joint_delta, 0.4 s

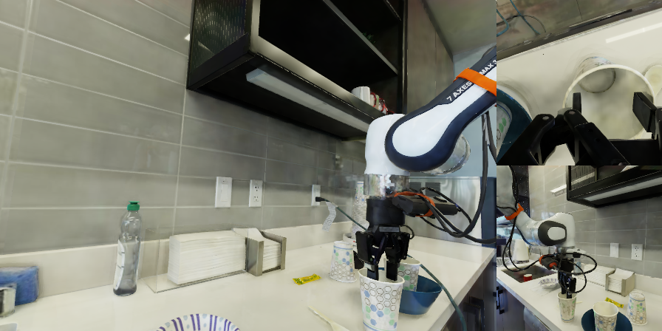R joints 10 -12 -17 -145 -5 135 15, 443 -46 114, 1 0 -100, 29 96 1, 51. Camera 235 532 289, 76 -65 8, -65 -75 7

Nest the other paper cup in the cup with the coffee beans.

R500528502500498522510499
